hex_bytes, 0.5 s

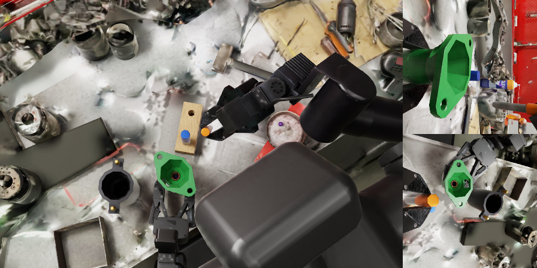R 19 974 229, -55 82 -17, -55 -20 81, 18. L -62 1153 150, 6 26 96, 100 0 -6, 50. Camera 1203, 0 98 22, 100 0 0

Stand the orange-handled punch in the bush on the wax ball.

A6A7309607D99B9A73FFF800800800800800800EE7
